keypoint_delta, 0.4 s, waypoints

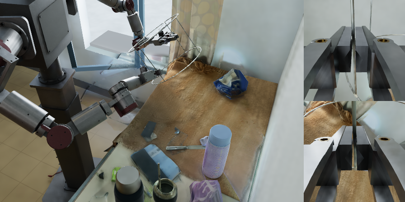R 38 764 1095, 48 35 80, 75 -64 -17, 4. L 126 728 1383, 45 -46 -76, -70 35 -62, 4. Camera 1041, 0 65 76, 100 0 0

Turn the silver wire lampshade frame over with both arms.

R512520531524493488520512477 L556487472578558535569574536
